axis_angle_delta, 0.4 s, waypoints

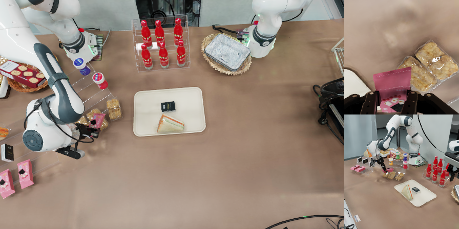R 519 156 131, -39 14 -91, -35 -94 0, 41. Camera 842 548 1054, -37 -2 -93, 5 100 -4

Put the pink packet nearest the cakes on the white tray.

position: -7.1 11.8 -2.7; rotation: -0.01 -0.02 1.00 12.6; gripper: 0.1
